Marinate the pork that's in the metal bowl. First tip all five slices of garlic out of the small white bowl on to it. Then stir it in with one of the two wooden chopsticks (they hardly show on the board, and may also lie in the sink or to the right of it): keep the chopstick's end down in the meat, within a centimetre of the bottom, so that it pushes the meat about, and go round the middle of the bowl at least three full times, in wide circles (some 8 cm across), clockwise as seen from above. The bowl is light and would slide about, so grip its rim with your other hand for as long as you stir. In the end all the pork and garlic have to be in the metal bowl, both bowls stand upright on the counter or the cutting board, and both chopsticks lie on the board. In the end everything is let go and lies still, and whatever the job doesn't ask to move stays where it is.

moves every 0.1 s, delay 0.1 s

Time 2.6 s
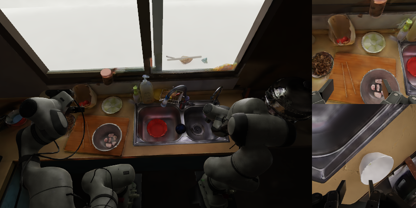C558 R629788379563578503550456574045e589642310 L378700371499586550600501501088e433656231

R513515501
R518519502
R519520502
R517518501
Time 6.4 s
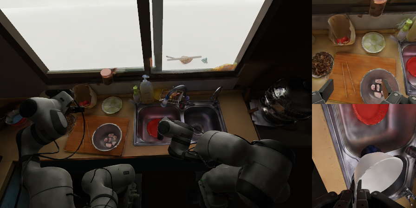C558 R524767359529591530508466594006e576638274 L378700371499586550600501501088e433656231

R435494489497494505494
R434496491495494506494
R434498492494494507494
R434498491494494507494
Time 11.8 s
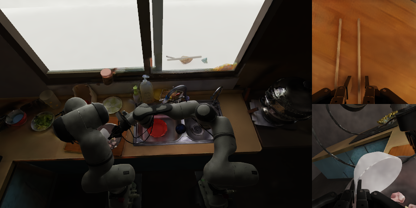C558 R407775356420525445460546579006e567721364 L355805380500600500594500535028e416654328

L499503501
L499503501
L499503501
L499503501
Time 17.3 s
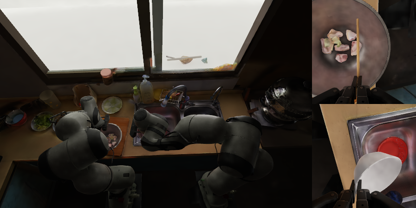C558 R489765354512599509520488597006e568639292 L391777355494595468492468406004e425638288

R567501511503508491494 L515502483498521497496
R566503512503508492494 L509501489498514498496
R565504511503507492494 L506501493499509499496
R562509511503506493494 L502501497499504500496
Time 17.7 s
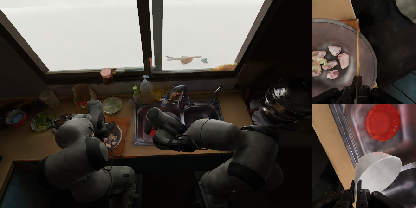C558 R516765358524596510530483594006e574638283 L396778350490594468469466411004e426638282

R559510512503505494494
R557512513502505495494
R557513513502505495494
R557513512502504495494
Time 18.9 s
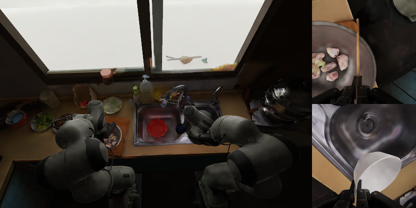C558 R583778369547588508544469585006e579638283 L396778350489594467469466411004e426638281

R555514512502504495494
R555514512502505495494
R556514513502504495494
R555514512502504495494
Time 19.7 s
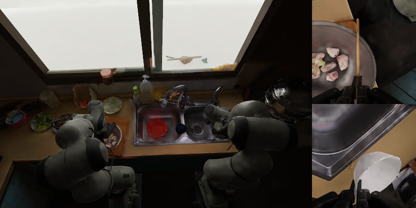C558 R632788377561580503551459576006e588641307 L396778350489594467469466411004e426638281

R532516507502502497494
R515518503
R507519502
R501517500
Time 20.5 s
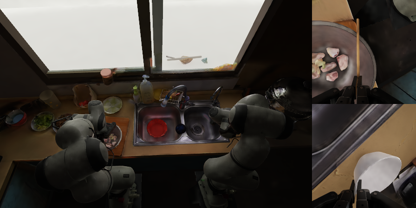C558 R641798379563578503551456574006e594646320 L396778350489594467469466411004e426638281

R499504498499499500529
R499504498499500501528
R499503499500500500518
R499503498500500500509
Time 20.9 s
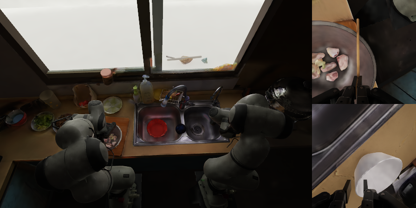C558 R641799379563578503551456574035e594647320 L396778350489594467469466411004e426638281

R499503498
hold
hold
hold
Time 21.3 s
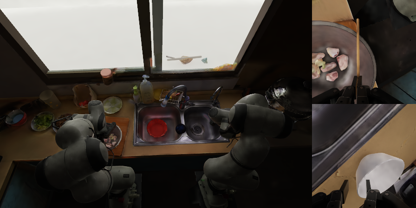C558 R641799379563578503551456574035e594647321 L396778350489594467469466411004e426638282

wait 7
L500504501
L501508502
L501513503
L502515503
L501511502
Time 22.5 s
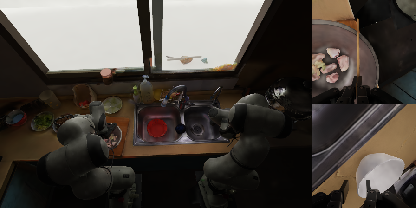C558 R641799379563578503551456574035e594647321 L396781350489594467469465412004e426638285

L501507501
L501502500501500500514
L501500500501500500514
L501500500501500500513
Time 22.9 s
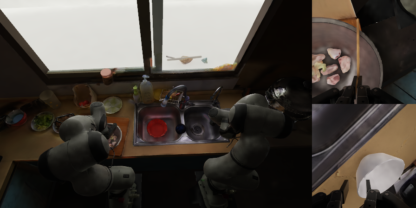C558 R641799379563578503551456574035e594647321 L396784351489594467469465412014e426638288

hold
hold
hold
hold
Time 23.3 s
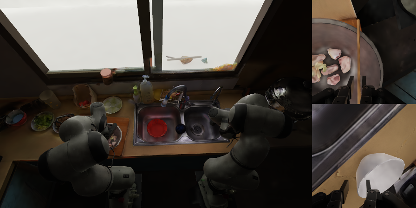C558 R641799379563578503551456574035e594647321 L396784351489594468469466411018e426638288

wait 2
R497495500 L501500499499499497500
R493491500 L502501499498498494500
R484480498 L505502498496495487500
R477472496499501501500 L506503499494493482500
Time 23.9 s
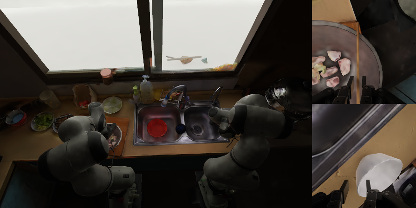C558 R638796379563578504551456574035e592645316 L397784349498594465469466411018e425638291

R467463494499503502510 L509503499492492476500
R462460493499505504510 L510502499491491474500
R453465491498508506507 L511503500491490472500
R449472490498509507500 L509503500492491473500
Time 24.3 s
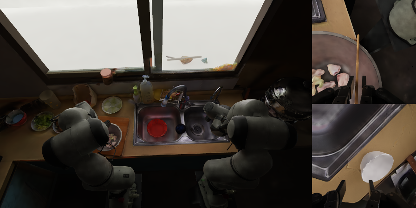C558 R623782378559581500558458570045e585640303 L402785347535582456469465411018e422642306

R443484490497510508500 L509503500492491473500
R440490490498511508500 L510502500492490473500
R438496490497511509500 L508501501493491475500
R437498491498510508500 L506502501494493479500
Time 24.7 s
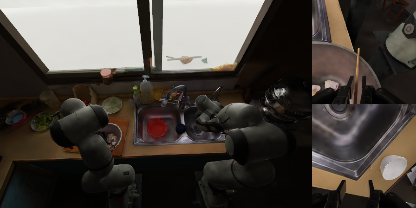C558 R601777375549587491570466562044e581638296 L405786346565560454469466411018e417651323

R437499491498511508500 L505500503496495486482
R436500491498511508500 L504500503497497491482e481513507
R436500491498511509500 L502499503499499496484e486504498
R436499491498511508500 L500499502500499498494
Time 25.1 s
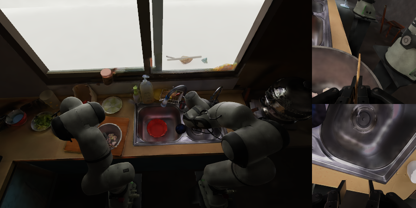C558 R571777372535592482584477549044e577639298 L407786346578544455468465412005e409659332

R436499490498510508500 L500500501501500500494
R435499491498510508500 L502500501500501500494
R436500491498511509500
R436500491498511509500 Le493499495
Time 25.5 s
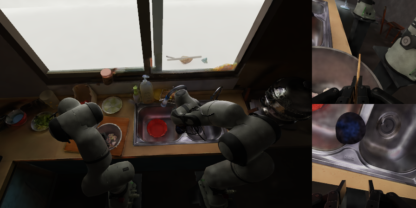C558 R545777369521595477593488536044e574640301 L407786346578544455468466412005e407659331

R435500492498511509500 Le491499493
R435500492498510509500
R435500492498510509500
R436499492499511509500 L502500501
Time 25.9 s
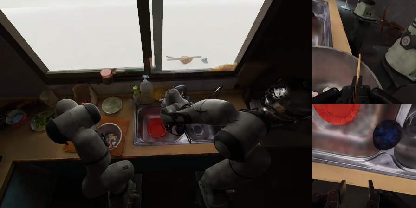C558 R521777367507596473597499523044e571641306 L407786346578544455468466412005e405658330

R435499492499511508500
R435500492499510508500
R434500495498510509500 Le491499493
R435500496498511509500 Le492499493
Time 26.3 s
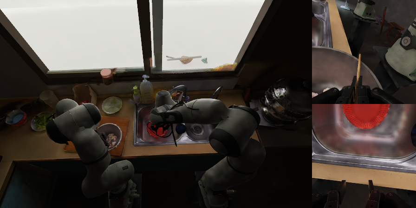C558 R491777364490595472599512505044e565644312 L407786346578543455468466412005e405658329

R436498498498511509500
R435498498499510509500
R435498499499510509500
R435499499499510508500
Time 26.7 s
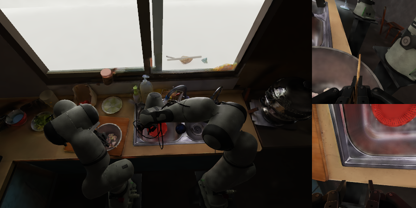C558 R465777364474593474596524489044e559649319 L407786346578544454468466412005e403658328

R436498496499511508500
R437497492499511509500 Le493499493
R446497488499509508500 Le493499493
R452497486499508507500
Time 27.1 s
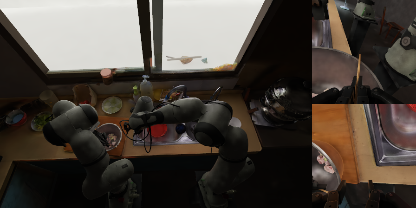C558 R442777362462589477591533476044e552654324 L407786346578544455468466412005e403658328

R468497489499506505500
R479497492500504504500
R493497498
R497498500
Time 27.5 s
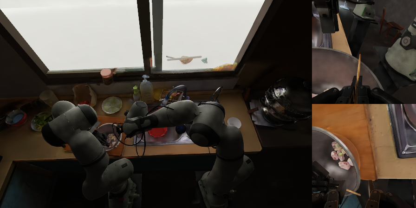C558 R430776358454587480587539470044e548657325 L407786346578544455468466412005e402658327

hold
hold
hold
R499498501
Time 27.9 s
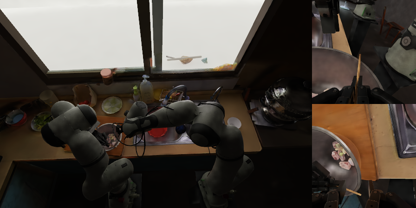C558 R430776358454587480587539469044e548657325 L407786346578544455468466412005e402658327

hold
hold
hold
hold
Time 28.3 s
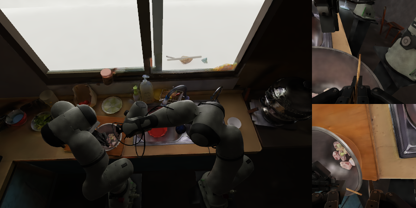C558 R430776358454587480587539469044e548657325 L407786346578544455468466412005e402657326

hold
R500502499 L498495501498498502495
R498504498 L495489502496496503495
R495510497 L490480504491491508495
R492514497 L488476505487487511495
R490519496 L488479506483483515495
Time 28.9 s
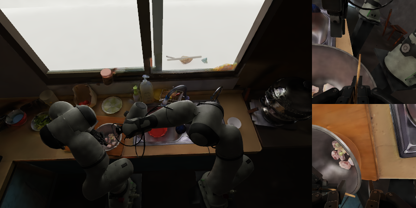C558 R429779357454586480587539469044e546659326 L403780348578547459484452414005e404654323

R489521496 L491485505480481517495
R490519497 L492491505480480518495
R491516498 L493493505480480518495
R494509499500500500460 L493493504480480518495
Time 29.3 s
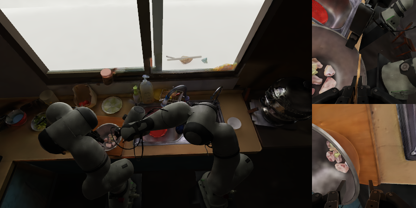C558 R425786355454586480587539469044e542663328 L399774350575557466523430433005e408649316

R496506499500500500460 L492493504479480518495
R498503501500500500460 L493494505479480518495
R499502501501500500469 L494495506480480518495
R498500501501500500478 L499500506480481518495
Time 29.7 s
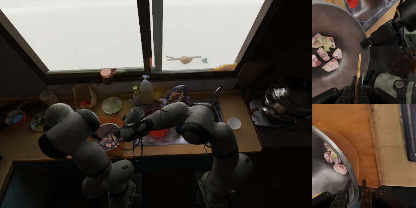C558 R424788355454586479587539469011e541665329 L395772352567567469559426469005e413646312

R499501500501500499488 L502503508479481518495
L505505511479481518495
L505506512479480519495
L505506511479480519495
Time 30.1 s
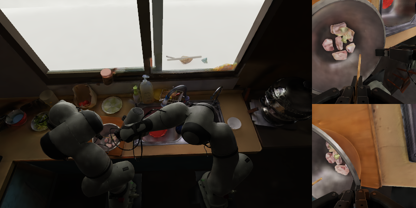C558 R424788355454587480587539470003e541665329 L396773357557574465581443511005e416645311

L506506511479481518495
L506507512479481518495
L505507513479480518495
L504506511481482516495
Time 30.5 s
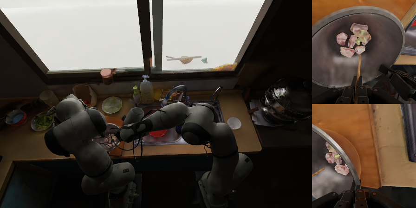C558 R424788355454587480587539470003e541665329 L399775360548577459585471545005e418645314

L503505509483485514495
L502503507488490510495
L502502505493494506495
L501500501497497502495
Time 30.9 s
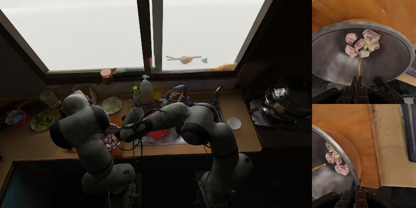C558 R424788355454587480587539470003e541665329 L400777364542577451577499564005e419648320

hold
hold
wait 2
L498502502
L496504504
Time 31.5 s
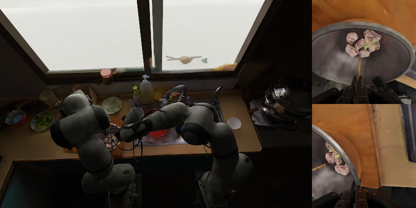C558 R424788355454587480587539470003e541665329 L400777364542576451576500565005e419648321

L497504504
L498504504
L497504504
L497504504
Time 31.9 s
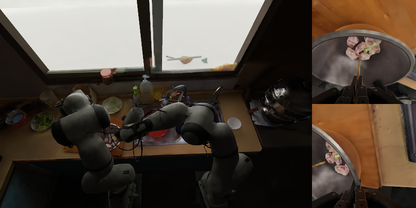C558 R424788355454587480587539470003e541665329 L398779366542576451576500565005e419649323

L497504504
L497504504
L497503504
L497505503
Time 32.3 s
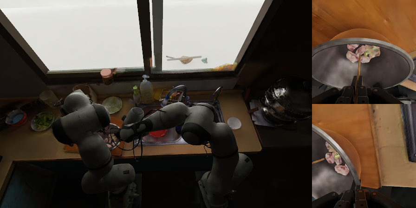C558 R424788355454587480587539470003e541665329 L397780367542576451576500565005e418651325

L497505504
L497504504
L497504504
L497504504
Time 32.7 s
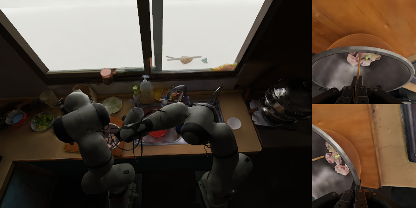C558 R424788355454587480587539470003e541665329 L396782368542576451576500565005e417652327

L497504504
L498505504
L498505503
L499504503
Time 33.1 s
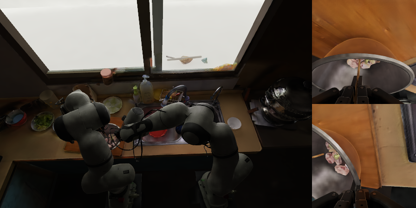C558 R424788355454587480587539470003e541665329 L395784369542576450576500565005e417654328

L500506502
L501507501
L501507501
L501506501
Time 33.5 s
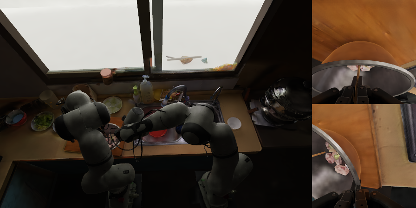C558 R424788355454587480587539470003e541665329 L394786370542576450576500565005e417655330

L501505501
L500506501
L500506500
L501505501
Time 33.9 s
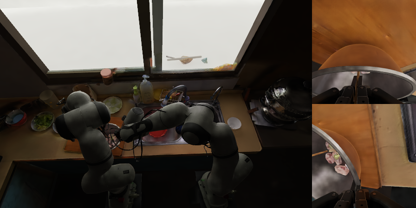C558 R424788355454587480587539470003e541665329 L394788370542576450576500565005e416655331

L501503501
L501504501
L501504501
L501506501
L501507501
L500500500
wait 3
L501498500
L501496500
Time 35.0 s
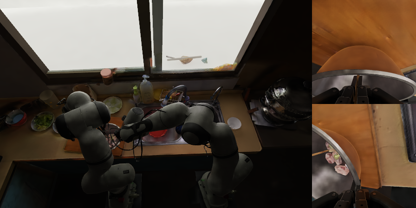C558 R424788355454587480587539470003e541665329 L394788370542576451576500565005e416656331

L500496500
hold
hold
hold
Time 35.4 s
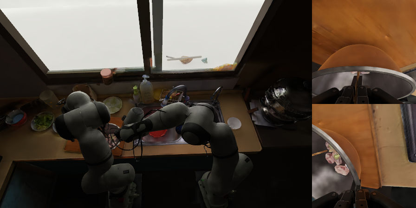C558 R424788355454587480587539470003e541665329 L394787370542576451576500565005e417655331

hold
L505500505
L510500510
L522500512
L529501510
L533501499
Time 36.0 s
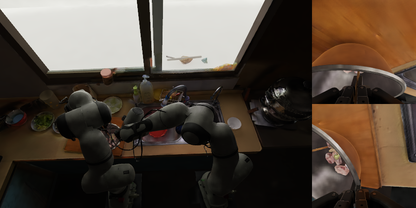C558 R424788355454587480587539470003e541665329 L400787373542576450576500565005e418655331

L534500490
R498501498 L532499477
R497501496 L525500474
R497501496 L508500470
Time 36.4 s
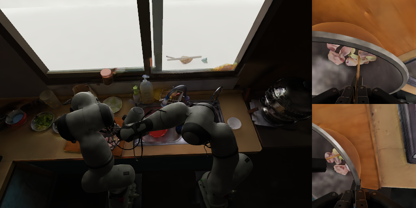C558 R424788356455587480587539469004e541665329 L412787365542576450576500565005e421650325

R498501497 L496499466
L483500469
L475500473
L469500484
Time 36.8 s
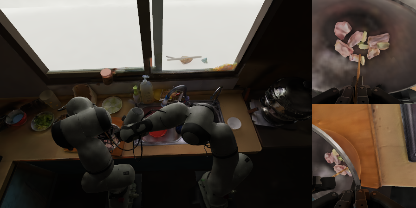C558 R424788355455587480587539470003e541665329 L406787353542576451576500565005e420647319

L466500493
L467500508
L468501518
L477500528
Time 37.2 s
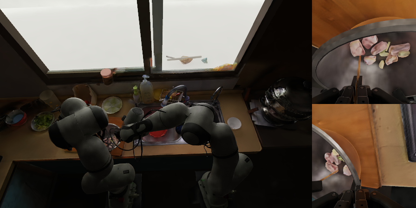C558 R424788355455587480587539470003e541665329 L393787354542576451576500565005e417650322

L484500533
L498500536
L507500536
L519500531
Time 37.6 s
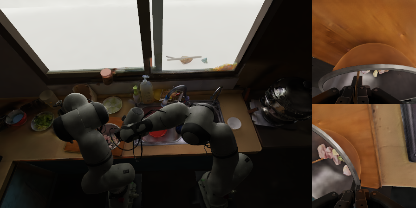C558 R424788355455587480587539470003e541665329 L391787368542576451576500565005e416655330

L526500525
L533501514
L535501505
L534500491
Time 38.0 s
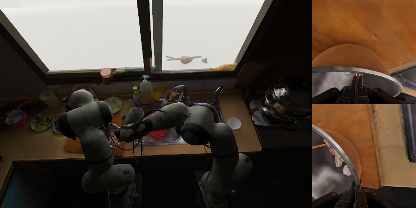C558 R424788355455587480587539470004e541665329 L403788374542576450577500564005e419655331

L532499482
L523500472
L514500468
L501499466
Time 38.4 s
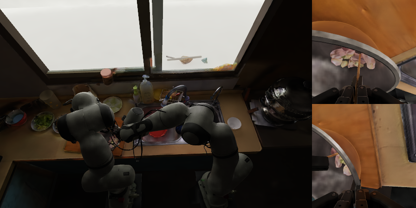C558 R424788355455587480587539470004e541665329 L412787364542576451576500565005e422650324

L492499465
L480500472
L473500476
L467500489
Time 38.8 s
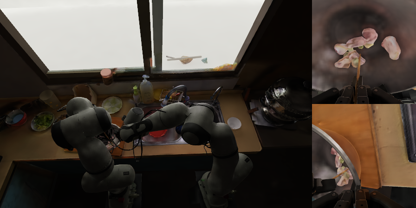C558 R424788355455587480587539470004e541665329 L405787352542576451576500565005e420647319

L465500498
L467500512
L470501520
L479501530
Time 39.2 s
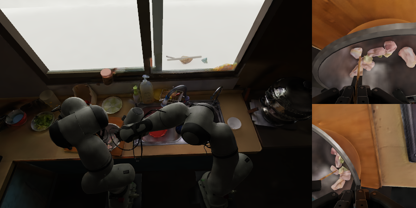C558 R424788355454587480587539470004e541665329 L394787354542576451576500565005e417649322

L485501533
L502500535
L511499535
L522500528
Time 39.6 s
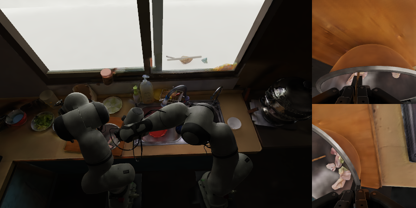C558 R424788355454587480587539470003e540665329 L392787369542576451576500565005e416655330

L527500522
L533501510
L535500501
L533500487
